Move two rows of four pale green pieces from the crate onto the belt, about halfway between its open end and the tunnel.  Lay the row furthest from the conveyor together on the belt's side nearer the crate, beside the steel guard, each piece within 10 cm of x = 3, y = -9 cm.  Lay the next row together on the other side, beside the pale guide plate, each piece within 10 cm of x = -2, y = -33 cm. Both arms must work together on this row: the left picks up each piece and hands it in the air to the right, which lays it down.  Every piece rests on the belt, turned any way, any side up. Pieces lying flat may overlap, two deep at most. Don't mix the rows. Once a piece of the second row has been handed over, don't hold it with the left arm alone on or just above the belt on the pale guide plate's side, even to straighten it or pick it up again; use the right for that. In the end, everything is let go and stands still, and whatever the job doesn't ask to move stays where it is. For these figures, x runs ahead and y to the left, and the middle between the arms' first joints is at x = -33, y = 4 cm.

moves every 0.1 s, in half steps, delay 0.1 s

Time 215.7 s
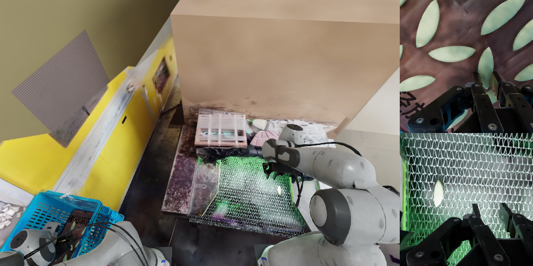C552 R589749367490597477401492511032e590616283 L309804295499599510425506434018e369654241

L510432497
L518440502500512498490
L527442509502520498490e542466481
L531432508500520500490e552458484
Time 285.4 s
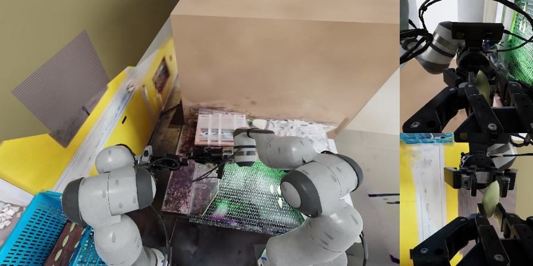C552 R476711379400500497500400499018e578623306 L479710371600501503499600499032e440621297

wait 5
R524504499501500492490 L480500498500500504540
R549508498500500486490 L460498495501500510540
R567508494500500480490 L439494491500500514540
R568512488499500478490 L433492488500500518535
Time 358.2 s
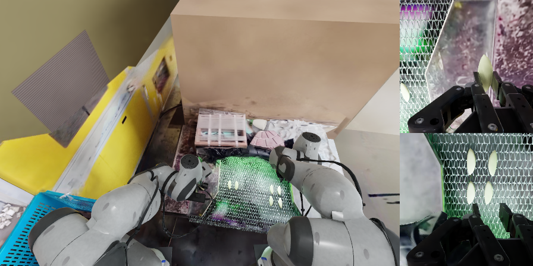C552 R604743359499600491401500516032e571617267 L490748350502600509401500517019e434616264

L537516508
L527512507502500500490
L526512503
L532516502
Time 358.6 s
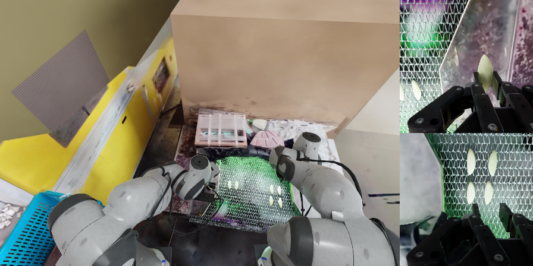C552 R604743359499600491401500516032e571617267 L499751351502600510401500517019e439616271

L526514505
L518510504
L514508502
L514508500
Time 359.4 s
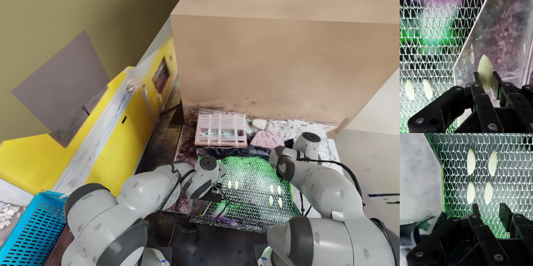C552 R604743359499600491401500516032e571617267 L506753353502600510401500517019e443617277

L502504498
hold
L498504498
L498504498
hold
L516510500
L534518500
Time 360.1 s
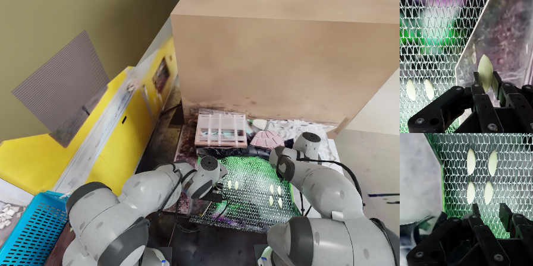C552 R604743359499600491401500516032e571617267 L507754352502600510401500517019e445617279

L556526502
L564528503
L556524504
L554524502
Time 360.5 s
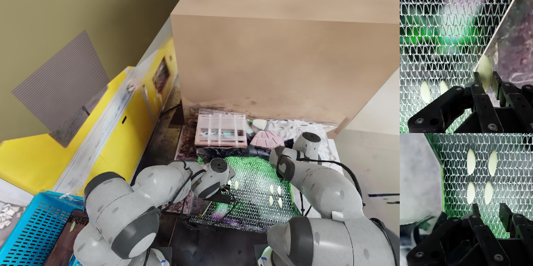C552 R604743359499600491401500516032e571617267 L518759353502600510401500517019e450619286

L558526505
L560528503
L562528503
L560526505
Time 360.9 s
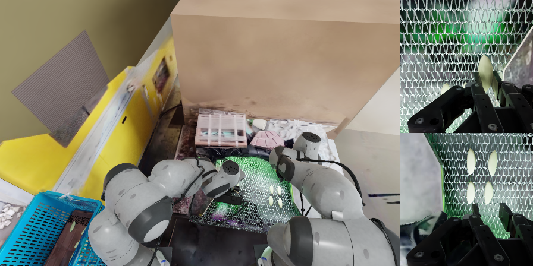C552 R604743359499600491401500516032e571617267 L530764353502600509401500517019e457624295

L558526503
L552536504
L548544506
L532544504
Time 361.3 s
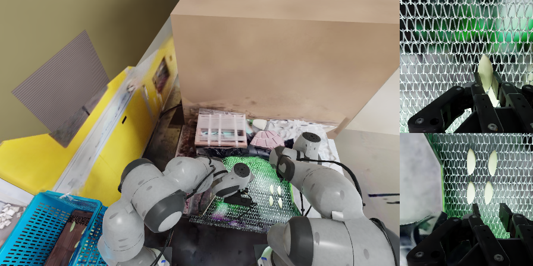C552 R604743359499600491401500516032e571617267 L542770353502600509401500517019e464629301

L518538502
L502524504
L500518504
L500512502
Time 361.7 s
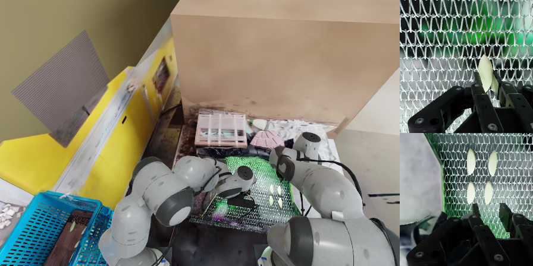C552 R604743359499600491401500516032e571617267 L545777353502600509401500517019e469634305

L500506500
L500502502502500500514
L500502500502500500512
L500502500502500500512
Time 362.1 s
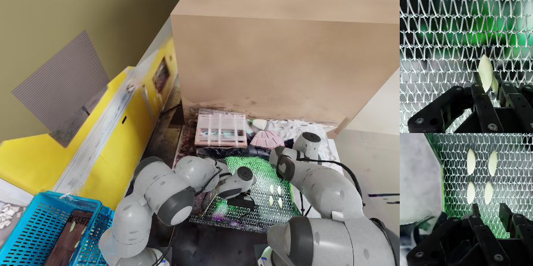C552 R604743359499600491401500516032e571617267 L545778353502599510401500517022e470634306

L498502500500500500506
hold
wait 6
L500482500
L500466500
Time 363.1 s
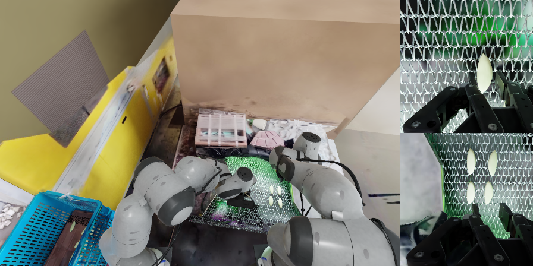C552 R604743359499600491401500516032e571617267 L545778353502599510401500517031e469634305

L480440498
L462430496
L444442496
L438458495
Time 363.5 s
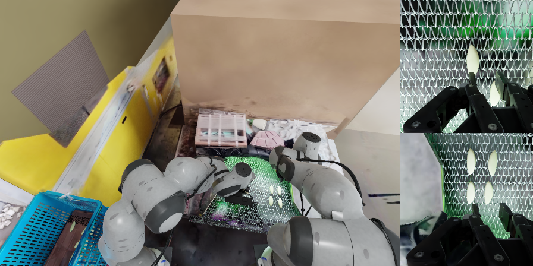C552 R604743359499600491401500516032e571617267 L541766354502599511401500517031e463628300

L454480495
L458476497
L456474495
L452474494
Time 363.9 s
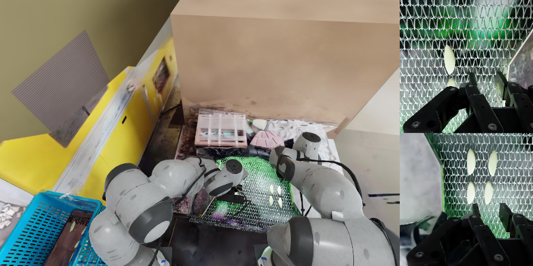C552 R604743359499600491401500516032e571617267 L530760354502599510401500517031e456623293

L472484495
L482490496
L480490498
L474486499
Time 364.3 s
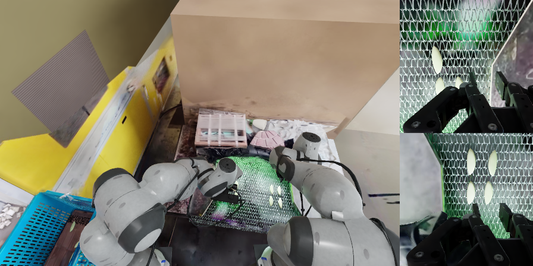C552 R604743359499600491401500516032e571617267 L524757353502599510401500517031e452620288

L480486496
L486492496
L486492498
L486492500
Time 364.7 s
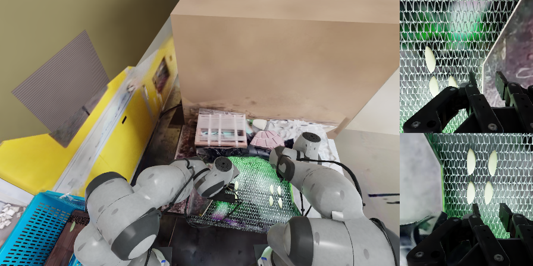C552 R604743359499600491401500516032e571617267 L521755353502599510401500517031e449619285

L486490498
L486492498
L492496497
hold
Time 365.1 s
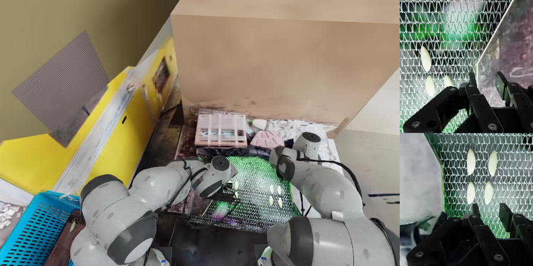C552 R604743359499600491401500516032e571617267 L518754353502599510401500517031e448618283

hold
hold
L480494496500500500540
L462488494500500500540
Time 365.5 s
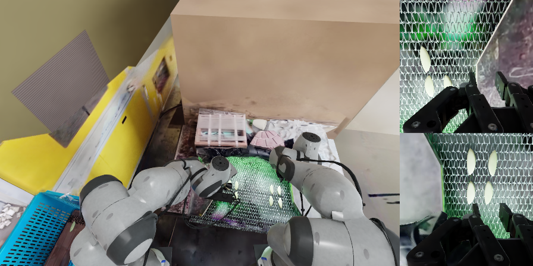C552 R604743359499600491401500516032e571617267 L518753353502599510401500517032e447618282

L439482491498500500540
L433480490498500500535
L437482491498500500526
L437482491500500502517
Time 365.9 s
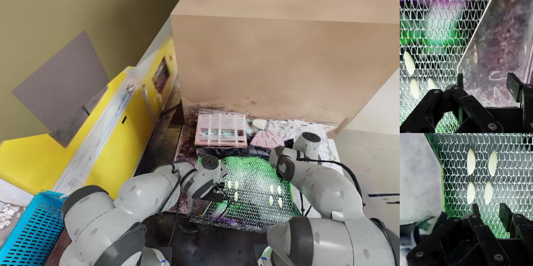C552 R604743359499600491401500516032e571617267 L506750351502600509401500517064e442616274

L435480488498500502509
L431480490
L431480488
L431482488
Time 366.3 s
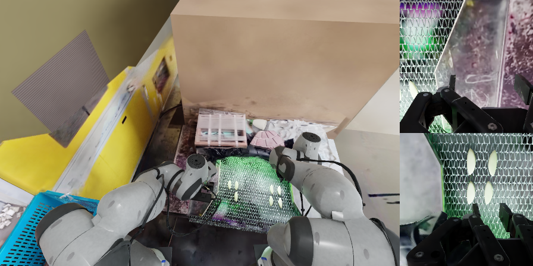C552 R604743359499600491401500516032e571617267 L492746349501600508401500517077e434616264

L431480488498500500500
L431480490
L433480490
L433480490498500500500
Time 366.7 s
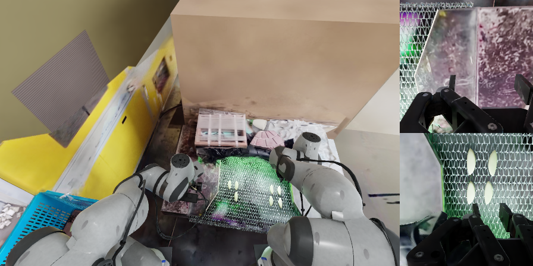C552 R604743359499600491401500516032e571617267 L478742347501600507401500516077e427617253

L429480490
L429480490
L431482488498502502500
L431480488
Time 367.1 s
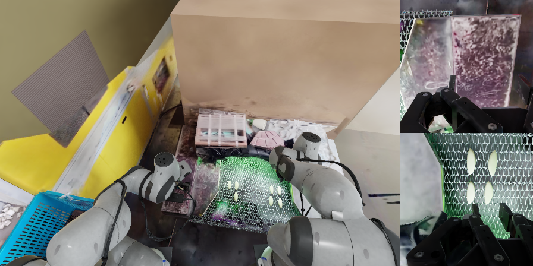C552 R604743359499600491401500516032e571617267 L464738345501600506401500516077e422621242

L430480492
L431482490
L431482488498500502500
L429480488
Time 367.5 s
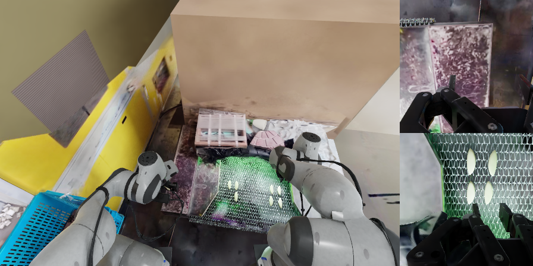C552 R604743359499600491401500516032e571617267 L450734343501600505401500517077e420626232

L429480490
L431480490
L431482488498500500500
L431482488
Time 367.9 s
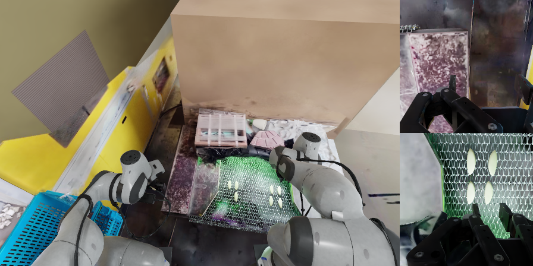C552 R604743359499600491401500516032e571617267 L436730341501600504401500517077e420630224

L431480490
L431480490498500502500
L431480488
L429482488
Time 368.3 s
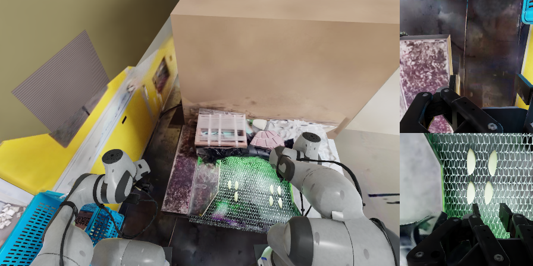C552 R604743359499600491401500516032e571617267 L422726339501600503401500517077e423633220

L429484486
L431484484
L432484482498500500500
L432486482
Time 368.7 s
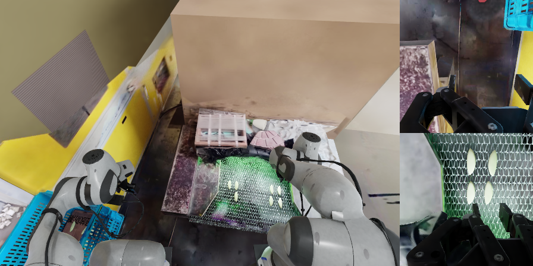C552 R604743359499600491401500516032e571617267 L407723336501600502401500517077e425634218

L430486482
L430488480
L430490478498502498500
L432492478
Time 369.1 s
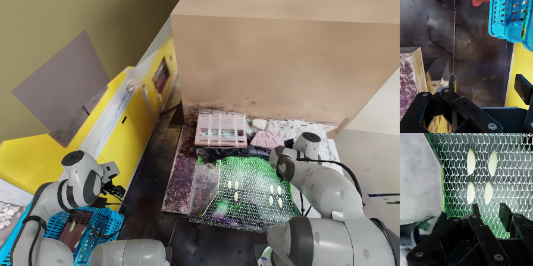C552 R604743359499600491401500516032e571617267 L393720332501600502401501517077e427634217

L432492478
L433492474500500500500
L433494472
L433496470502500498500
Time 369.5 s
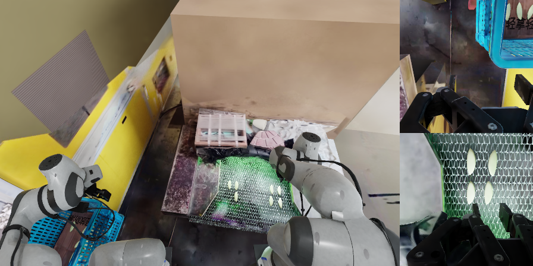C552 R604743359499600491401500516032e571617267 L380718327503600502402502517077e427634218

L433498470
L433500470502500498500
L433506470
L435512472502500498500
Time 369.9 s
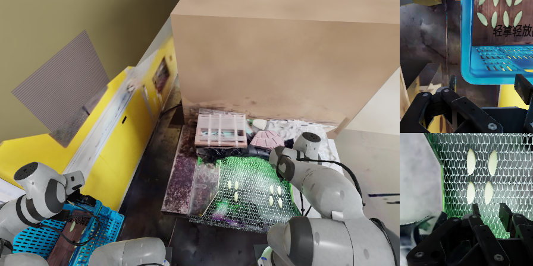C552 R604743359499600491401500516032e571617267 L366718321504600504402503517077e427634218

L435516472
L438526475502500498500
L442536477502498498500
L444542479
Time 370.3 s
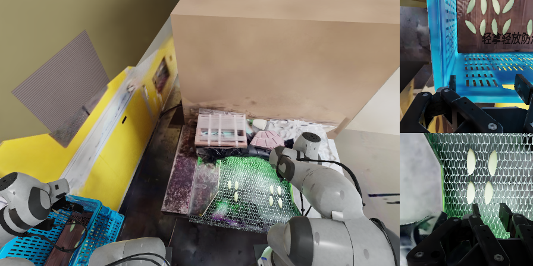C552 R604743359499600491401500516032e571617267 L353722315506600506402505517077e424632221

L449548484504500502500
L455554487504498502500
L461560487
L461560487502498500500
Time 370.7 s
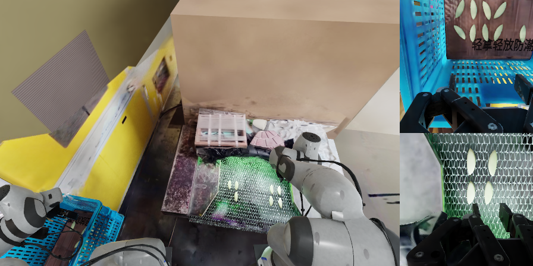C552 R604743359499600491401500516032e571617267 L344733311505600508401504515077e420630225

L461560491504498502500
L461562491
L460562493504498502500
L458562497502496502500
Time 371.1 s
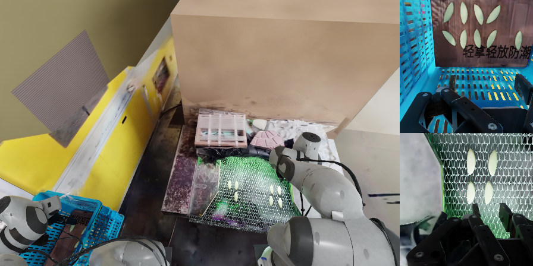C552 R604743359499600491401500516032e571617267 L337745309505599511401503514077e413628231

L458560497502496500500
L460560501504498500500
L457560505504496500500
L457562505
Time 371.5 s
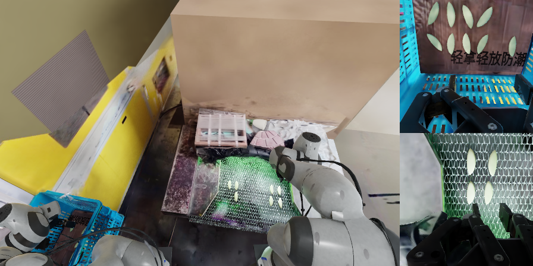C552 R604743359499600491401500516032e571617267 L329757309504599513401502511077e402628238

L454558511502496502500
L456556519502494502500
L458558517502494502500
L460560517502496502500
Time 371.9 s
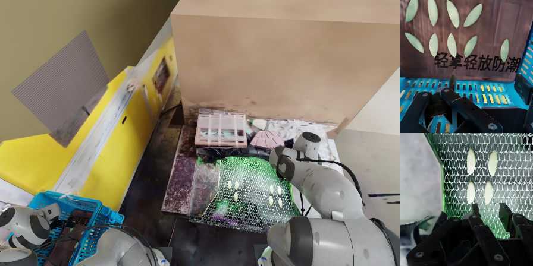C552 R604743359499600491401500516032e571617267 L320769311503599515400502508077e389634241

L466556516
L475550511502496500500
L479540508
L488522503
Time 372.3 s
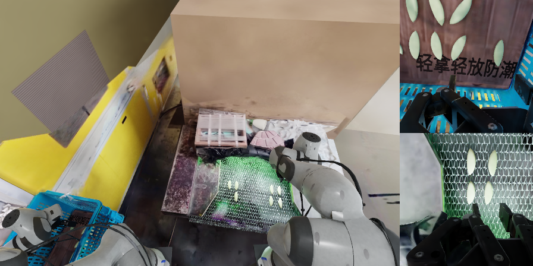C552 R604743359499600491401500516032e571617267 L315780314502599516400501506077e379643242

L492518503
L494518501
L494524503
L496522504
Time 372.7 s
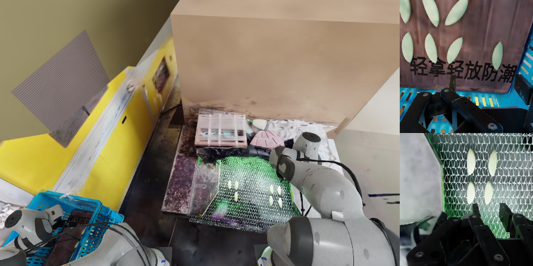C552 R604743359499600491401500516032e571617267 L313784315502599516400501505077e376646242

L494516501
L496514502
L496516502
L496516502
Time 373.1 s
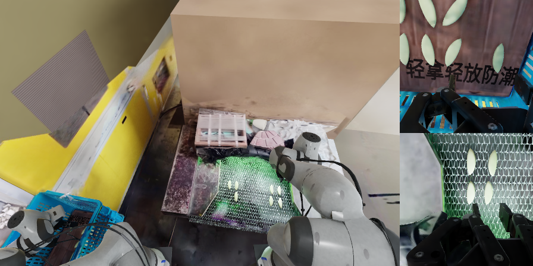C552 R604743359499600491401500516032e571617267 L313788315502599516400501505077e374648243

L496510502
L496504500
hold
hold
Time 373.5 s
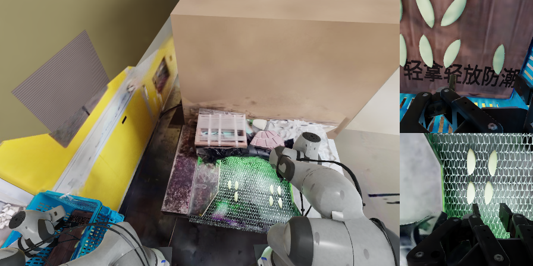C552 R604743359499600491401500516032e571617267 L313789315502599516400501505077e372650243

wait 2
L496518502
L495536505
L493556509
L491558507
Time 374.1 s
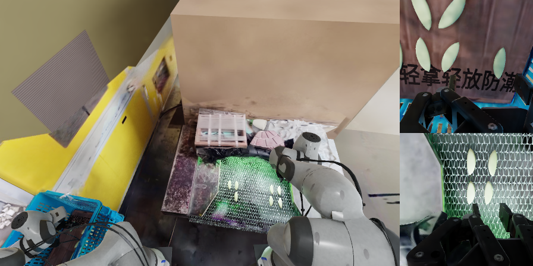C552 R604743359499600491401500516032e571617267 L312794316502599516400501505077e370652243

L490536503
L494528503
L494526501
L496524504
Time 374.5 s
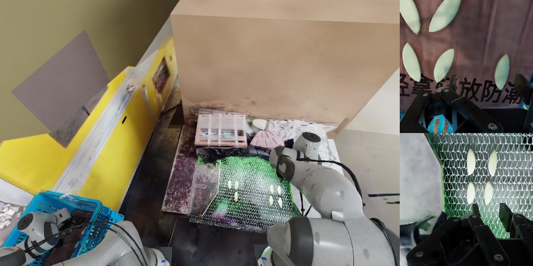C552 R604743359499600491401500516032e571617267 L311802316502599516400501505077e366658245

L498520504
L498516500
L500514502
L498512504
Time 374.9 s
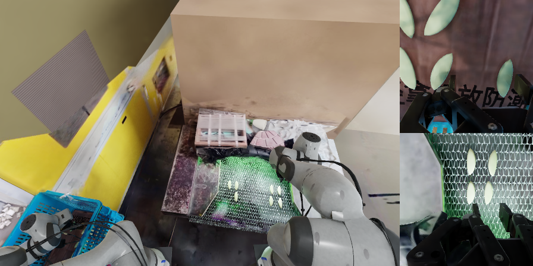C552 R604743359499600491401500516032e571617267 L311806317502599516400501505077e364661245

L498510500
L500508500
L502508502500498500500
L502504502500498498495
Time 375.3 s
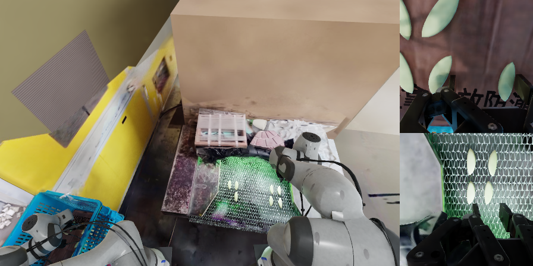C552 R604743359499600491401500516032e571617267 L311808317502599516400501505078e363663246

L502502500500500498495
L502502500500500498490
L500502500500500498495
L500500500500500498489
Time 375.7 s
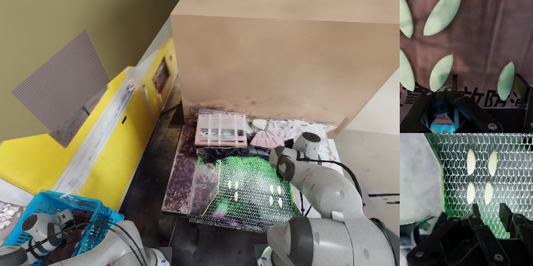C552 R604743359499600491401500516032e571617267 L311807317503599516400502504070e363663246

L498500500500500498494
L498500500500500500486
L500500498500502500493
L500498498500502500482
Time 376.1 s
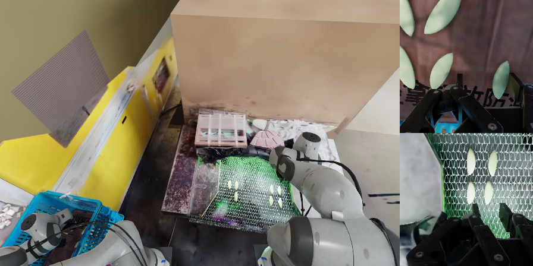C552 R604743359499600491401500516032e571617267 L311807317503599516400502504058e363662245

L500498496500500500488
L500498496500500498474
L502496496500500498483
L502496498500500500460
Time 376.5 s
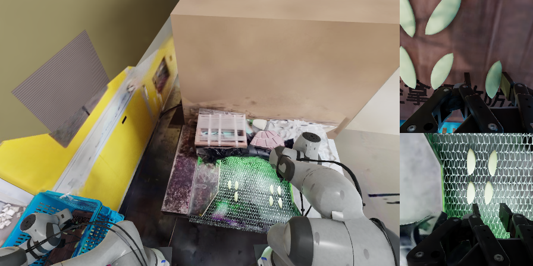C552 R604743359499600491401500516032e571617267 L311806317503599516400502504039e364662245

L502500500500500500464
L502500500500500500474
L500500500500500500481
L500500500500500500481
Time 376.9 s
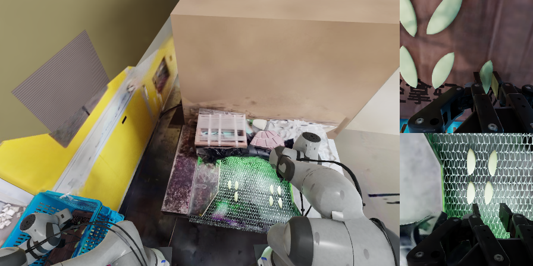C552 R604743359499600491401500516032e571617267 L311806317503599516400502504019e364661245

L500500500500500500481
L502484498
L502468496
L511432491
L518410488498502498490
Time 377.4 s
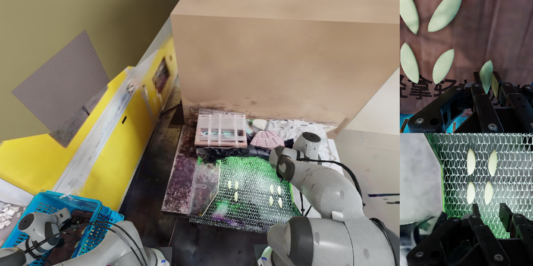C552 R604743359499600491401500516032e571617267 L311801317502599516400502504019e366658244

L535394480498504498490
L545392477498506500490
L556394472498506500490
L558396470498506498490
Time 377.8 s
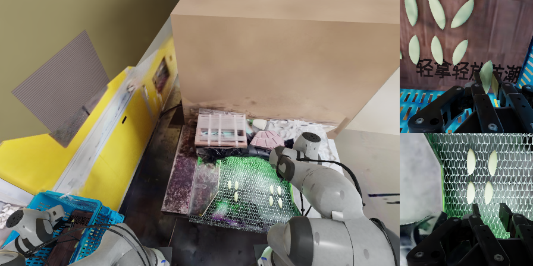C552 R604743359499600491401500516032e571617267 L317780313502599515400501507019e380643240

L559396477498508498490
L558396483498506498490
L561396491496506498490
L561394497494506497490
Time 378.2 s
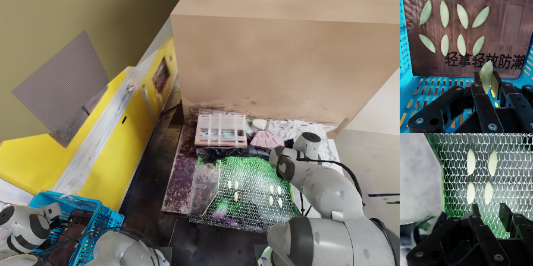C552 R604743359499600491401500516032e571617267 L328759309503599513401502511019e400630236

L562396503494504499490
L562396507496504500490
L565402514496504498490
L565404516494504497490
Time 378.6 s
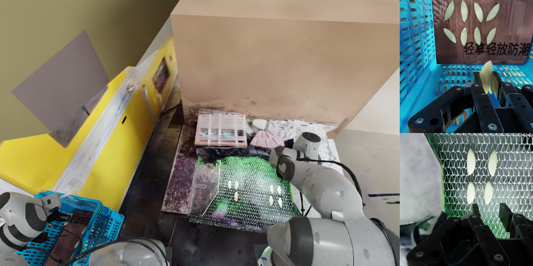C552 R604743359499600491401500516032e571617267 L340737311504599510401503515019e417628228

L573418527492504497490
L579428529494502499490
L575454527496500500490
L568472522496500502490
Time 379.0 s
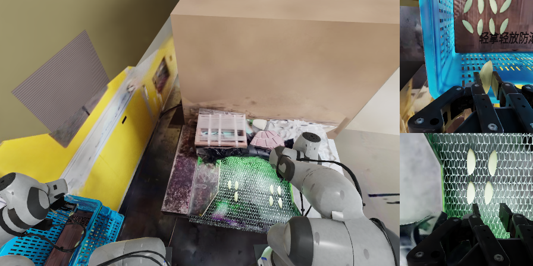C552 R604743359499600491401500516032e571617267 L355720317505600505402504517019e425631221

L562484521
L565488526
L567496526498500502490
L567502526
